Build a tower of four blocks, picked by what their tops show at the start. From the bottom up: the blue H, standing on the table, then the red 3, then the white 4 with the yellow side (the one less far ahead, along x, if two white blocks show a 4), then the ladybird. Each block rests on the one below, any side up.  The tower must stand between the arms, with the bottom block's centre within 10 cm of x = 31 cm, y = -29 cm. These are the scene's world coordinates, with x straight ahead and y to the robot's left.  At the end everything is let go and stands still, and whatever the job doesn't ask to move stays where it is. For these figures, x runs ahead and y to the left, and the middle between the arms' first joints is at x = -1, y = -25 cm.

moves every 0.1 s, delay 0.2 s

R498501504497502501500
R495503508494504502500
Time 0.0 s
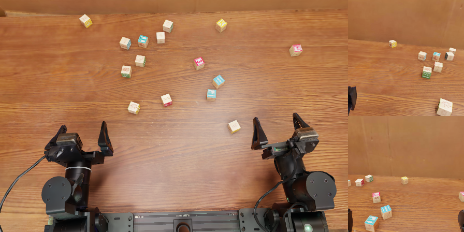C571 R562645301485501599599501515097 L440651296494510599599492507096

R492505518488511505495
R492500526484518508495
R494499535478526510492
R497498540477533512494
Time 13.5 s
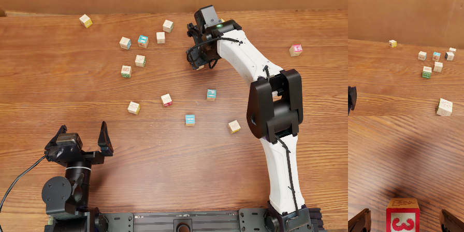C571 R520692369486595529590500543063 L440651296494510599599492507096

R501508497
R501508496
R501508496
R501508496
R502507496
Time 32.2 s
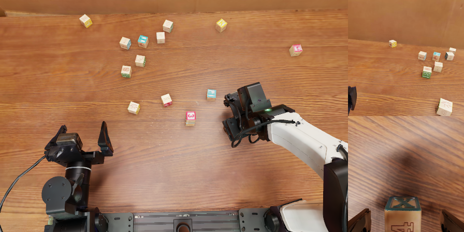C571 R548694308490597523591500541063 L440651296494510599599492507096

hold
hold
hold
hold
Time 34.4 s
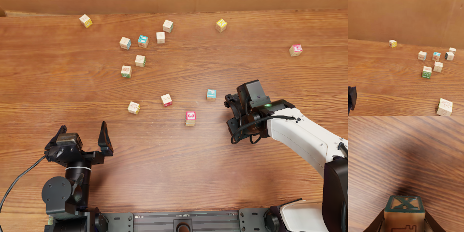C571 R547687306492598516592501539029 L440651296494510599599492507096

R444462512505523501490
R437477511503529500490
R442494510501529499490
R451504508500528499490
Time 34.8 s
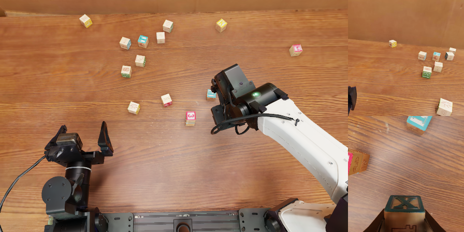C571 R525671310493597523597500526029 L440651296494510599599492507096

R469506508501522499490
R481507507502516499490
R494505505501510498490
R499504503501506498490
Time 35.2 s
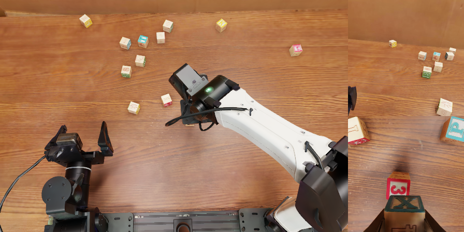C571 R513672312497597524600501509029 L440651296494510599599492507096

R501502502501504498490
R501502502501502498490
R501502501
R501502501
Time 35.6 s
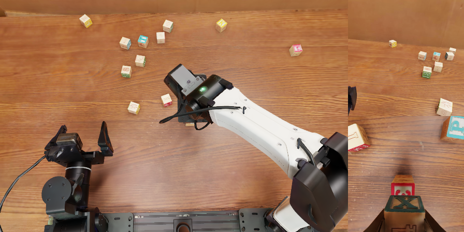C571 R513672312498597524600501504029 L440651296494510599599492507096

R501502501
R501502501
hold
hold
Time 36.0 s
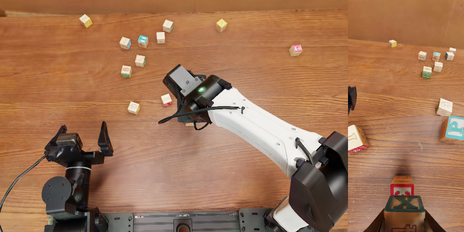C571 R513673313500597525600499503029 L440651296494510599599492507096

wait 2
R499503501
R497505503
R496510504
R496513506
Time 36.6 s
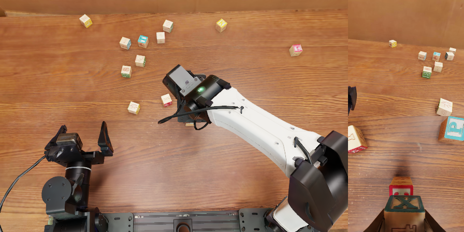C571 R513674313501597524600498503029 L440651296494510599599492507096

R496513505
R499514502
R501512500
R503512497
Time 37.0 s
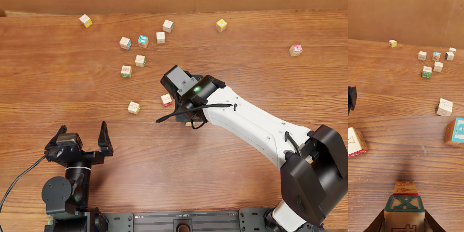C571 R511676315500597525600499503029 L440651296494510599599492507096

R505512495
R505511495
R505510495
R505510495
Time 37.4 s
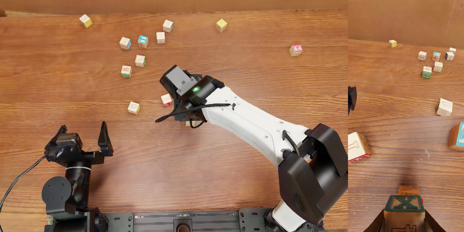C571 R511677315499597526600500503029 L440651296494510599599492507096

R505509495
R504507496
R502504498
R501502499
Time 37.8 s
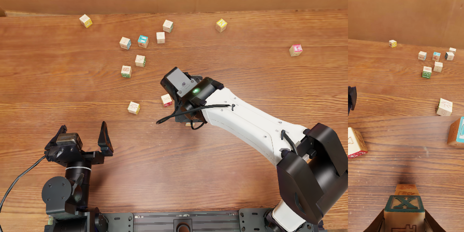C571 R512679314500597525600499503029 L440651296494510599599492507096

hold
hold
hold
hold
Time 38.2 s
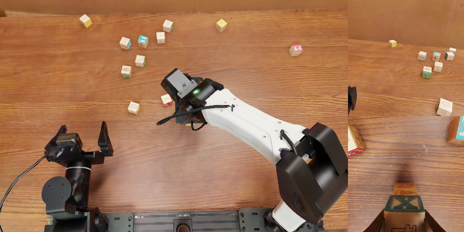C571 R512679314501597525600499503029 L440651296494510599599492507096

R500500500500499500521 L503501502497501501500
R501500500500499500521 L505502505494502501500
R501492500500499500528 L511506510486505503494
R500484500500499500515 L515502514482506505494
R501466501500499500507 L520505519476509507491
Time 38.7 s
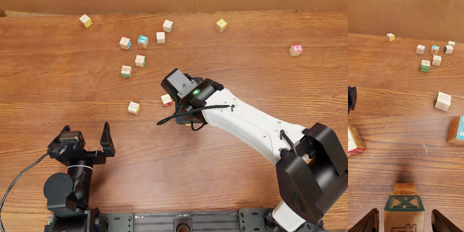C571 R512680314501597524600498503060 L443656298499524597600493503093

R499447504 L521510521472510508494
R509442507505499504500 L521516521468511509491
R524445506506499506500 L521517520468511509493
R552457501505499505500 L521516522469512509490
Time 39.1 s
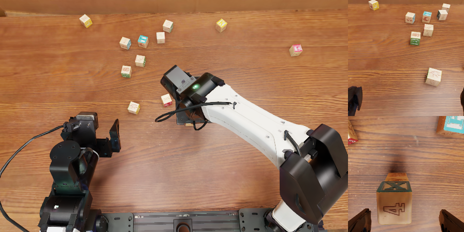C571 R514673312504598521600495504063 L450662303507555584600497494083

R572470496504498504500 L521518523470513508493
R582485488501496502500 L521520524471513508492
R581491486500494502500 L522522524472513507494
R567492488501493503500 L521522523477511505494
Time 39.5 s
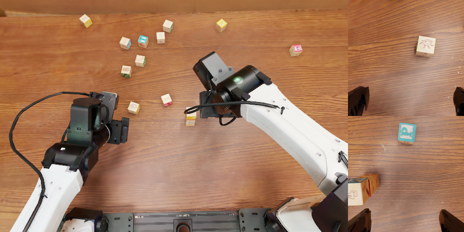C571 R537664312504597523600497498063 L456672308509585551598501482071

R555492490502491503500 L519520523482510504500
R534492493503491503500 L514515518488507502500
R521493496503491503500 L512510514492506501500
R507493498502492503500 L508504507496504500500
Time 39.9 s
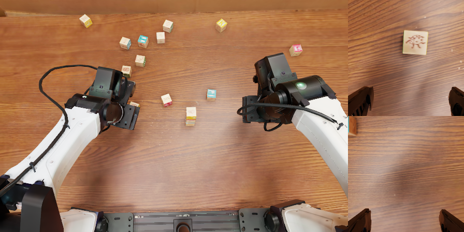C571 R560663308504597522600496497063 L461680315507596527596501472065

R501492499502494503500 L507500505499503499500
R497492499503495503500 L506499502
R497492499503497503500 L505499502
R497492499503498503500 L505499502
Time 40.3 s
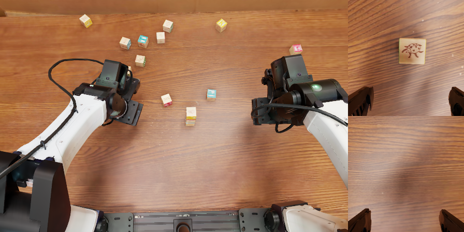C571 R562664308503598522600497502063 L462681316507597524596501471065

R497492500503499503500 L505499502
R498493500502499502500 L505499502
R499496500 L504500501
R499498500 L502500500
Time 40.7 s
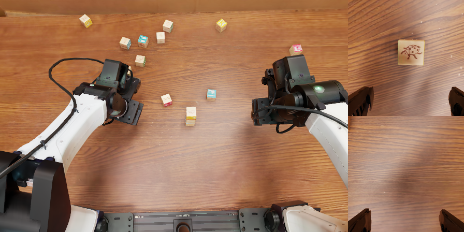C571 R562662308500597524600499504063 L463681316508597524595500469065

R500498500
R500498500
hold
hold
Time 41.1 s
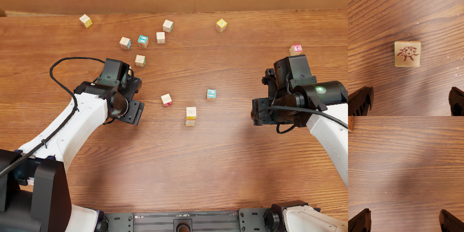C571 R562662308500597524600499504063 L463681316508597523595499469065

L501501507
L503501515
L504513520500501500500
L504525520
R500498501 L503533514
R500498501 L502532509
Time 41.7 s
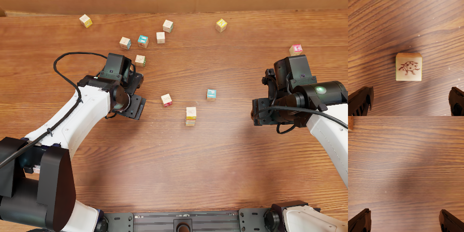C571 R562662308500597524600499504063 L465686323509597523595499468065

R500498502 L501523504
R500498502 L500519498
R500498502 L499514494
R500499502 L499511493
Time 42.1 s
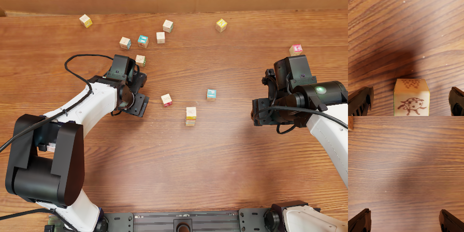C571 R562662308500597524600499504063 L465692327509596525595499468065

L499509491
L499509491
L498509491
L498509491
L498507493
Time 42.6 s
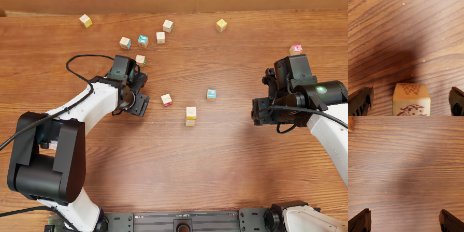C571 R562662308500597524600499504063 L465693326509597524595499468065

L499503497
hold
hold
hold
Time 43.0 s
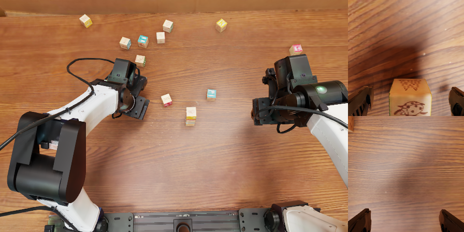C571 R562662308500597524600499504063 L465694325509597523595499468065

L500501500500500501460
L500501500500500501460
L499500500500500501475
L499500500500500501489
L499500500500500501489
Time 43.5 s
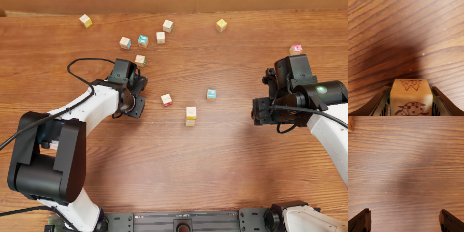C571 R562662308500597524600499504063 L465694325509597523595499468030

L499500500500500501489
L499493500
L500486500
L503466499500499500490
L507446501501498499490
L523427506506492499490
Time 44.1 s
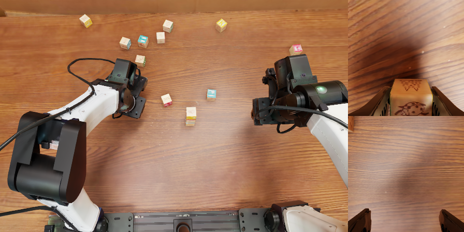C571 R562662308500597524600499504063 L465693320507599515594498467030

L538415512511487498490
L556426504511482498490
L564440496510476498490
L567456491508473498490
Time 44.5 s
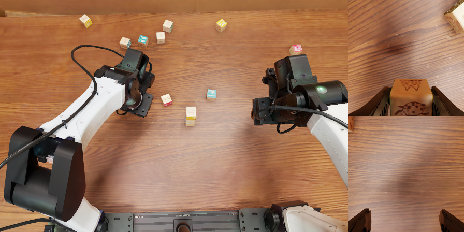C571 R562662308500597524600499504063 L477676319506598517595500470030

L567465490507472498490
L557477494506474498490
L547489495504477499490
L530493500504481499490
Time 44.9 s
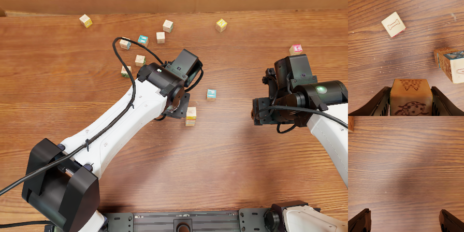C571 R562662308500597524600499504063 L503666312501598521599501488030

L520493504505485498490
L508491506504489498490
L503490507504492499490
L501490508504495499490
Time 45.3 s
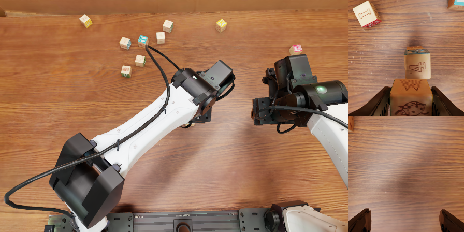C571 R562662308500597524600499504063 L510667310499598521600501499030

L500490507504496499490
L500490507503497499490
L501490506503498499490
L501491506503498500490
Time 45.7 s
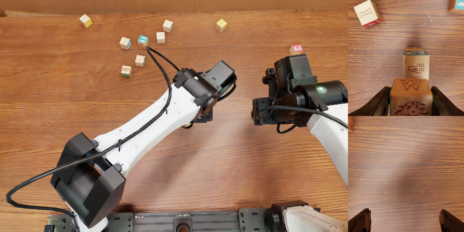C571 R562662308500597524600499504063 L510667310499598522600501501030

L500494504
L499497502
hold
hold
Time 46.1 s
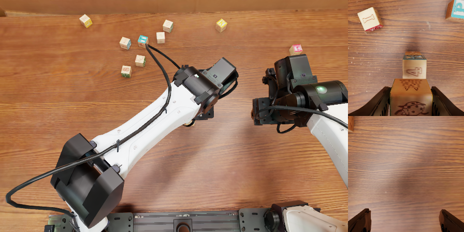C571 R562662308500597524600499504063 L510665312499597525600501503030

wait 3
L502502503
L503504506
L504510509
L504516510
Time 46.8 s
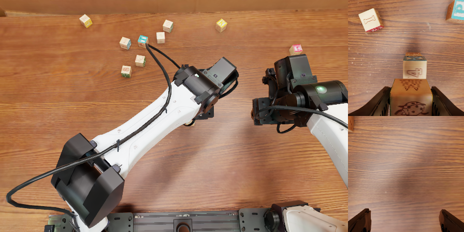C571 R562662308500597524600499504063 L511665313498597525600501503030

L503516509
L501515506
L499511503
L496512500
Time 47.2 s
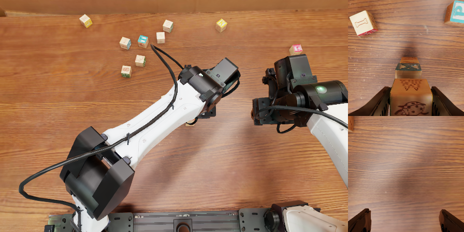C571 R562662308500597524600499504063 L513669315499597525600500503030

L495512499
L494512498
L494511498
L494510498
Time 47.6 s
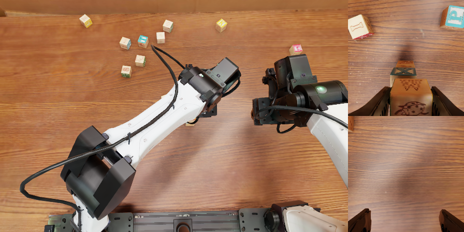C571 R562662308500597524600499504063 L513669315500597526600499503030

L494510498
L494510498
L495508499
L496504501
L498502501
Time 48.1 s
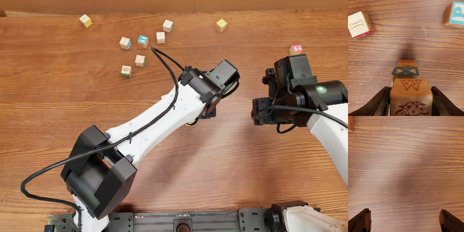C571 R562662308500597524600499504063 L512671315499597525600501503030

L499501501
L500501500
hold
L500501500499500500520
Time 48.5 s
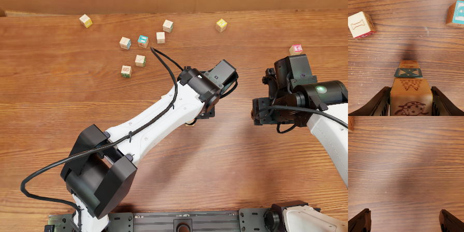C571 R562662308500597524600499504063 L512671315498597525600501503030

L500501500499500500520
L500501500500500499514
hold
L501498499
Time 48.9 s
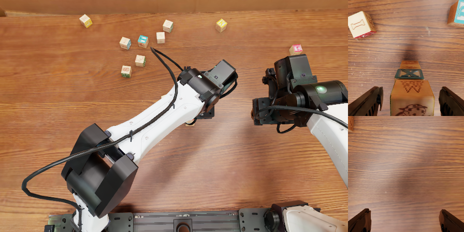C571 R562662308500597524600499504063 L512672315498597524600501503049

L501496499
L501489499500500499514
L501482499500500499514
L501465500501500499507
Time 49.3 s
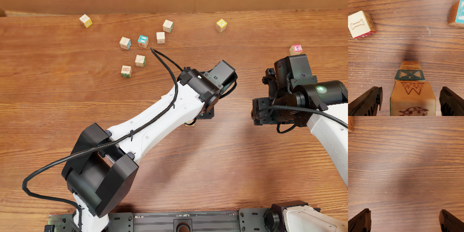C571 R562662308500597524600499504063 L512673315498597524600502503056

L505448504502500497500
L496442502504500495500
L484445498504500495500
L461452487503500496500
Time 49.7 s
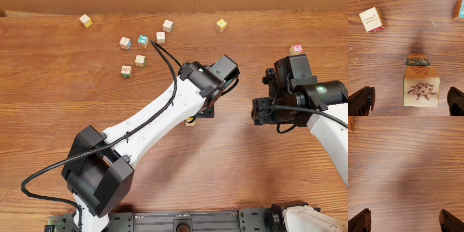C571 R562662308500597524600499504063 L510663314495597522600504503063

L447454482504501495500
L444466477503501496500
L449478477502502498500
L466490481500503499500
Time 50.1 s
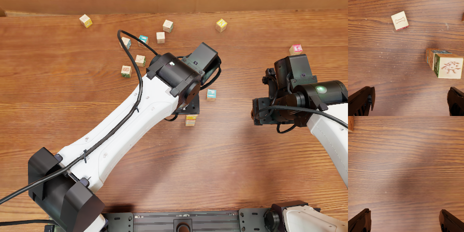C571 R562662308500597524600499504063 L493650310497597525600501506063

L478494486499504499500
L490495491499503499500
L496495493
L499495494
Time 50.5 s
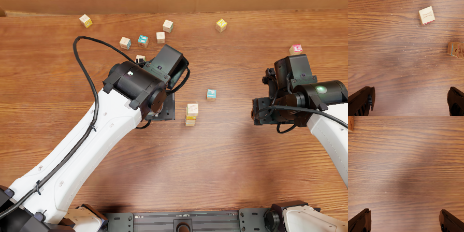C571 R562662308500597524600499504063 L484649306497597525600502504063

L499495494
L499495494
L499495495
L500495496
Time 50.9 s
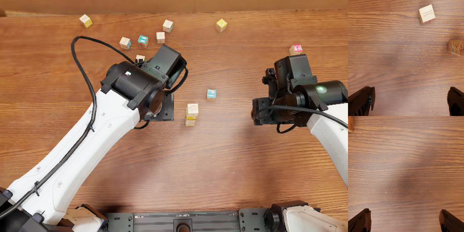C571 R562662308500597524600499504063 L484649305497597524600502503063

L500497498
hold
hold
hold
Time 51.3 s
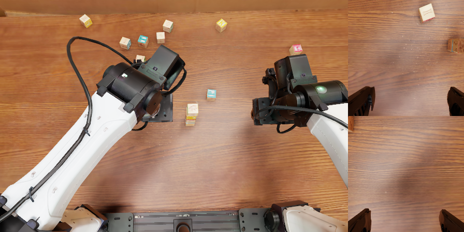C571 R562662308500597524600499504063 L484648305498597525600501503063

hold
hold
hold
hold
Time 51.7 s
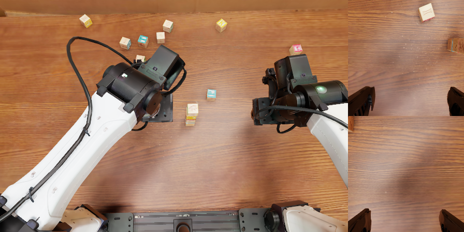C571 R562662308500597524600499504063 L484648305498597524600501503063

hold
hold
hold
hold
